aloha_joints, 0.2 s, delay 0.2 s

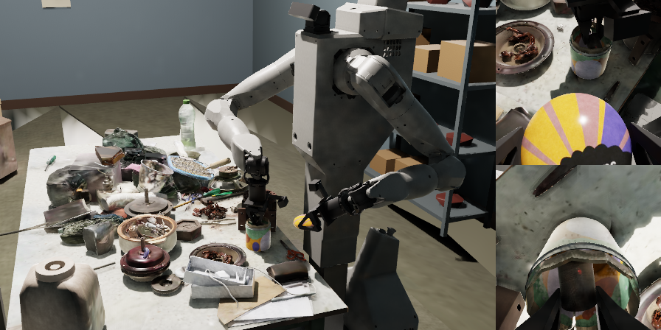R joints -60 -16 97 101 27 -34 80, 362 132 88, -1 -1 -100, 58 81 -2, 28. L joints -43 10 33 -130 -6 15 76, 260 311 162, 50 -65 -57, -78 -62 1, 87. Camera 967 1698 912, -32 -88 -34, -94 34 0
[-0.753, 0.167, 0.581, -2.264, -0.097, 0.262, 1.320, 0.96, -1.039, -0.285, 1.694, 1.762, 0.467, -0.590, 1.405, 0.31]

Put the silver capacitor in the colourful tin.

[-0.753, 0.167, 0.581, -2.264, -0.097, 0.262, 1.320, 0.51, -0.994, -0.283, 1.676, 1.750, 0.511, -0.579, 1.405, 0.48]
